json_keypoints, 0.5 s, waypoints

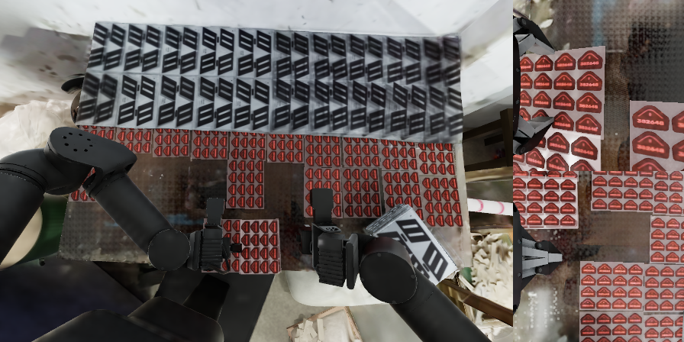R 277 -204 87, 12 5 -99, 40 -92 0, 0. L 120 11 0, -17 -2 -98, 38 -92 -5, 95. Camera 275 -50 751, 15 7 -99, 39 -92 0
{"right": {"points": [262.2, -210.3, 205.7, 273.1, -195.1, 86.8, 281.0, -213.5, 86.8]}, "left": {"points": [141.1, 13.5, 117.8, 142.3, -42.2, -3.0, 98.6, 64.1, 2.4]}}

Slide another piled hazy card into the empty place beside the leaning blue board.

{"right": {"points": [262.8, -211.1, 206.1, 274.1, -196.1, 87.2, 282.0, -214.4, 87.3]}, "left": {"points": [138.2, 13.1, 114.9, 139.7, -40.6, -6.5, 96.2, 64.1, -0.3]}}
